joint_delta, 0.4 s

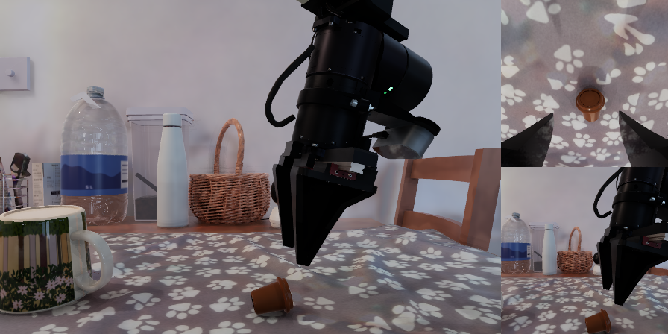R joints -58 144 132 -91 -7 25, 247 -353 64, 0 25 -97, -99 -10 -2, 53. Camera -51 -313 131, 100 0 0, 0 -100 -1

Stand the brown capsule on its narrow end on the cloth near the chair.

R503532502499507483499
